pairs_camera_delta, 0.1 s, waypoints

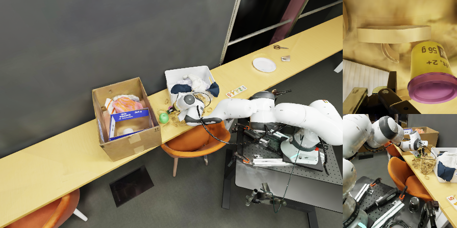R 7 -36 1396, -31 16 94, -79 50 -34, 69. Camera 1151, 0 -59 -81

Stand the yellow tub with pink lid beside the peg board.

position x=-7 y=-1 z=+1 rotation rx=-0.7 ry=-1.0 rz=+0.2 grip=-1
